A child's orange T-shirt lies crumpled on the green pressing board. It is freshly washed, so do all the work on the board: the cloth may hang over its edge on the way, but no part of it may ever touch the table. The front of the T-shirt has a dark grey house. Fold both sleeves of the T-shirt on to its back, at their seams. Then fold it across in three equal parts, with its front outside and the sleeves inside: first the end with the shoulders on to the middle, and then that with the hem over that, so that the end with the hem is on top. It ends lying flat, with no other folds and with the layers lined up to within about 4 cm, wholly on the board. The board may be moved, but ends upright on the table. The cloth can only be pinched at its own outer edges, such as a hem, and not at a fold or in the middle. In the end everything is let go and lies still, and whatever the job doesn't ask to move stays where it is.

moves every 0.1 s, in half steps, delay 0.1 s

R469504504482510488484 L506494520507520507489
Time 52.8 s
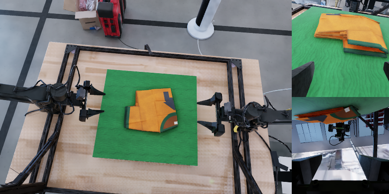C570 R557691301400506508492490401080 L455703313596528501504491400080

R450512503473516483484 L508484536507532507489
R419514507459528476490 L508468558511558509493
R441514507470520480500 L506478542507540507500
R423516505460524477488 L509468553511552505489
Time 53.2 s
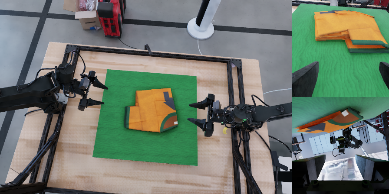C570 R547693302404521518477474406064 L456700321592534480480495402070

R397526508448534466488 L511472571514566516489
R374524507438538463488 L511454590518582512483
R376524511440538464494 L512458589519582515488
R378528509440536464500 L507476555511550509493
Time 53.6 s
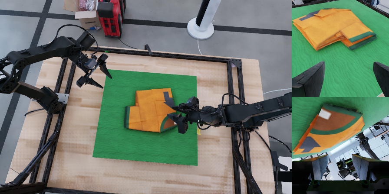C570 R526698304418550527448454428050 L457693337570544444437500422053

R379528507440538464500 L501492517502518504500
R377528506438540463500
R378526505438538460500
R382524505440538461500
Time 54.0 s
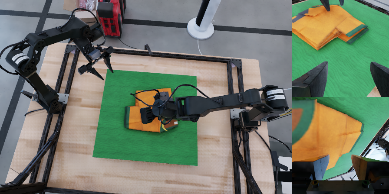C570 R501704306441579519420449468048 L457691342559548435426500432049

R430516502461524475500
R440514504468520479500
R447510501472516484500
R470506502482512491500
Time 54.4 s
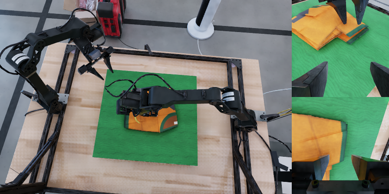C570 R485709307460592504408460497048 L457691342559548435426500432049

R493502500497504498500
hold
hold
hold
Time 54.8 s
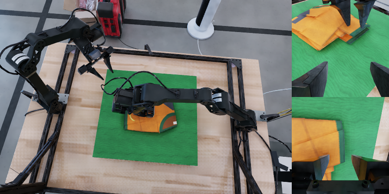C570 R483709307463593502407463503048 L457691342559548435426500432049

hold
hold
hold
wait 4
R524482489506462494500
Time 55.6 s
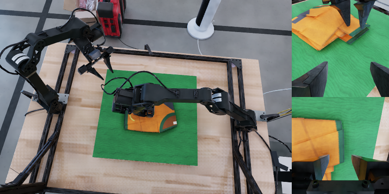C570 R483709307463593502407463503048 L457691342559548435426500432049

R550466482514426490500
R565464477518408488500
R570476473519410486500
R576492471520410484500
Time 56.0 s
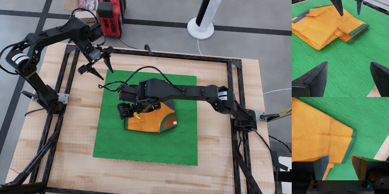C570 R492704304471595492415471456048 L457691342559548435426500432049

R579500470517408485500
R581506471519408486500
R582508469518410488500
R584516469519408486500
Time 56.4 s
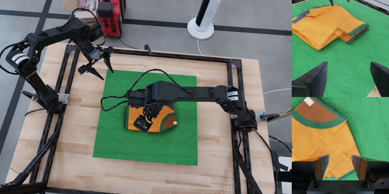C570 R508703297488599489456484411048 L457691342559548435426500432049

R585522472519408486500
R585528472519408486500
R585536472517410485500
R551522483510446492500
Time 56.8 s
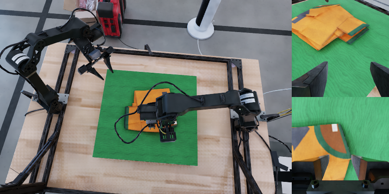C570 R525707291503600496518496402048 L457691342559548435426500432049

R517506496504482498500
hold
hold
hold
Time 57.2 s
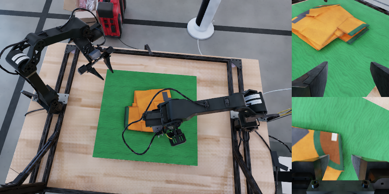C570 R530709289506600499533498406048 L457691342559548435426500432049

hold
R501520498
R502540501
R502540501
R500530500
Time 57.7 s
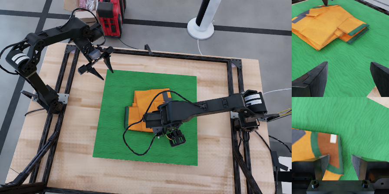C570 R530713289506600499533498406048 L457691342559548435426500432049

R500514500500500500460
R502510501500500500460
R502506501500500500464
R500502500500500500483
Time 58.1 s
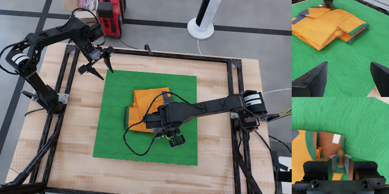C570 R530716289505600500533498406014 L457691342559548435426500432049

R500502500498500499488
R500500500500500500488
R512496467500510500488
R522490436500520500490
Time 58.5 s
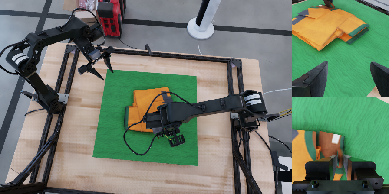C570 R530716289505600500533498406012 L457691342559548435426500432049

R530494420500522500490
R530496420500520500490
R530498420500516500490
R529500419500516500490
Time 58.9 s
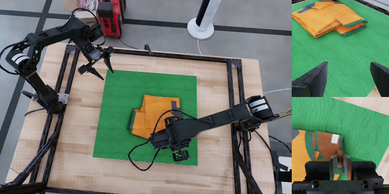C570 R536715273505600500520499402012 L457691342559548435426500432049

R526498426500514500490
R522498433500512500490
R512498463500506500521
R504496486500502500521
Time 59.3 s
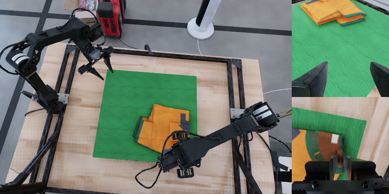C570 R540715260505600501511500401013 L457691342559548435426500432049

R500474500500500500526
R500450500499500502511
R460454524493470510511
R422468547490438520506
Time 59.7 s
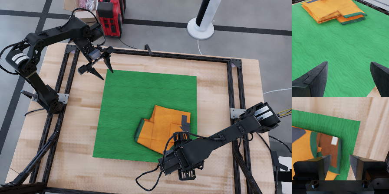C570 R540709259504600500513499401041 L457691342559548435426500432049

R396482566490418527505
R393488566489412528500
R391492565487410527500
R390492567487412527500
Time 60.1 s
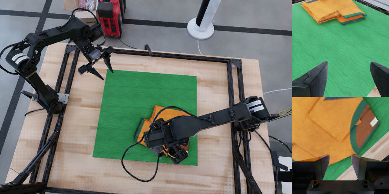C570 R521706272491599489564497423046 L457691342559548435426500432049

R391490565488410530500
R393492566488408530500
R435496541494444517500
R480498513498482506500
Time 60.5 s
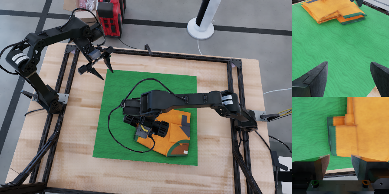C570 R500706285486594470596506473046 L457691342559548435426500432049

R498496496
hold
hold
hold
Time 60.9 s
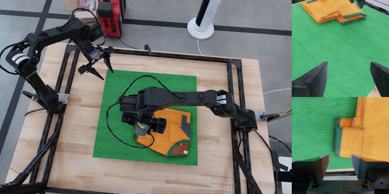C570 R499706286487594470597506475046 L457691342559548435426500432049

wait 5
R500522519499508494500
R500544540498516489500
R501544532499512487500
R500530512500504488500
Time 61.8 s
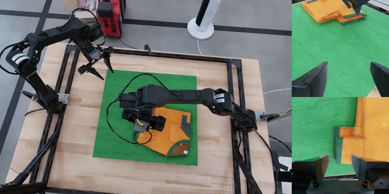C570 R499711290489595470595501469046 L457691342559548435426500432049

R501514498500500493460
R502508501499500497460
R501504503501500498465
R500502500500500500485
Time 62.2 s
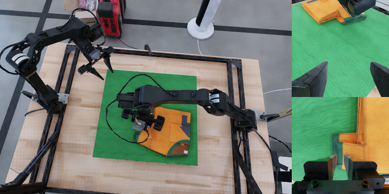C570 R499714291493595470595497468008 L457691342559548435426500432049

hold
hold
hold
hold
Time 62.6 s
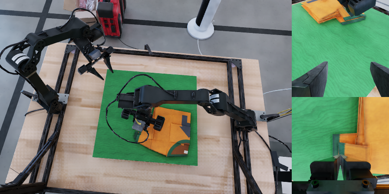C570 R499714291493595470595497469000 L457691342559548435426500432049

hold
hold
R500498500500500500529
R500496500500500500529
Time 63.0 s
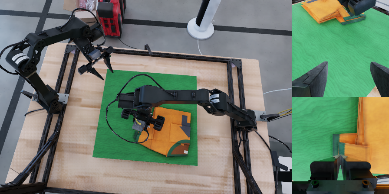C570 R499714291493595470595497469003 L457691342559548435426500432049

R500500500500500500540
R500506500500500500523
R500508500500500500513
R500506500
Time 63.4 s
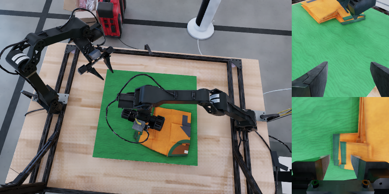C570 R499714291492595470595498469046 L457691342559548435426500432049

R501504498501500498460
R500502500501500498460
R500502500500500500464
R502502501500500500484
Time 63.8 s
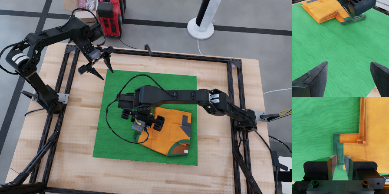C570 R499714291493595470595497469014 L457691342559548435426500432049

R500502500500500500488
R500500500500500500488
R500500500500500500488
hold
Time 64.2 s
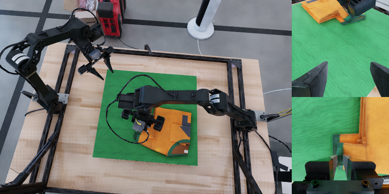C570 R499714291492595470595498469012 L457691342559548435426500432049

hold
hold
hold
R483478496504498512490
R467456493507496526490
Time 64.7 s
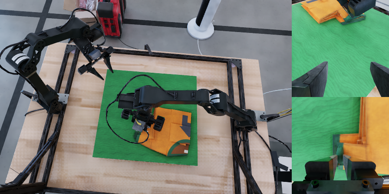C570 R499714291492595470595498469012 L457691342559548435426500432049

R441444488509494541490
R423442486509492549490
R412446486510492551490
R411448487510492554490
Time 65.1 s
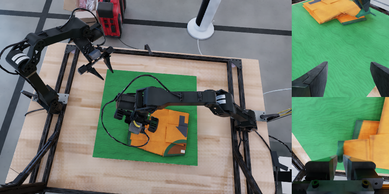C570 R487705288467591475593527474012 L457691342559548435426500432049

R417440489509494556490
R423436491509494553490
R436424492506496549490
R448418495504496545490
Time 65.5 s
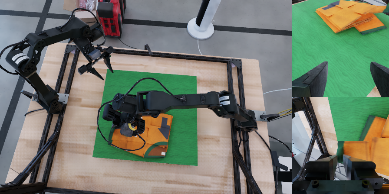C570 R470694286437574478578560480012 L457691342559548435426500432049

R486414496499496528490
R518416498496494509490
R553418496493492500490
R571426493493492496490
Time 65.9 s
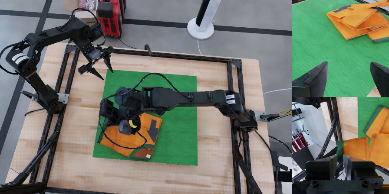C570 R468678286427563475568571482012 L457691342559548435426500432049

R588444493493490488490
R600452493494488484490
R608466491493488481490
R610476492496488481490
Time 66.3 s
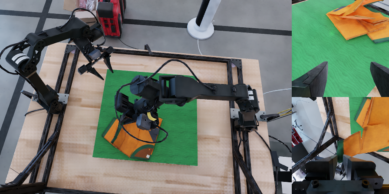C570 R485665284434567467574565483012 L457691342559548435426500432049

R608486491497488479490
R608494491499490480490
R607504493499490483490
R604514491500490486490
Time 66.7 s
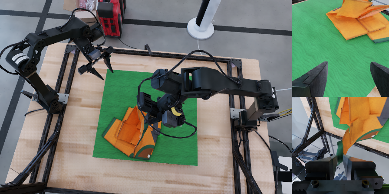C570 R507661283446574461583554487012 L457691342559548435426500432049

R561510494498494492490
R520504499
hold
hold
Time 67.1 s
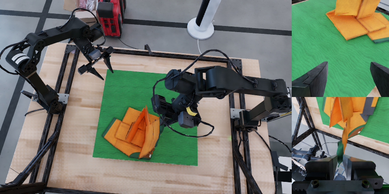C570 R518662282451576458586550491012 L457691342559548435426500432049

hold
hold
hold
hold
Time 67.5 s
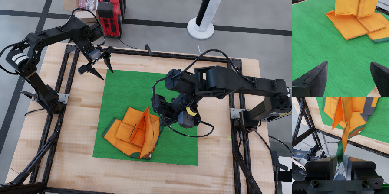C570 R518662282451576458586550490012 L457691342559548435426500432049

hold
hold
hold
hold
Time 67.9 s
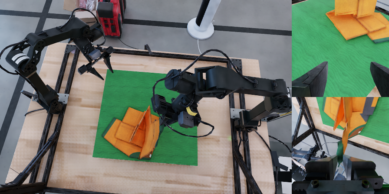C570 R518662282451576458586550490012 L457691342559548435426500432049

hold
hold
hold
hold
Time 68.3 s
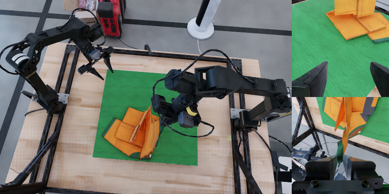C570 R518662282451576458586550490012 L457691342559548435426500432049

hold
hold
hold
hold
